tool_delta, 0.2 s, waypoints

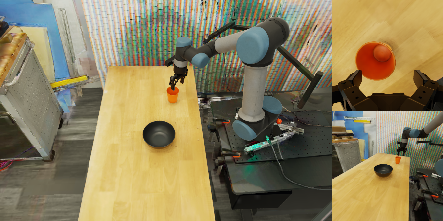R 70 1028 1079, -7 99 -9, 63 12 77, 85. Camera 1140, 0 76 65, 100 0 0

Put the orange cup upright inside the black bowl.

R506505508500500500486
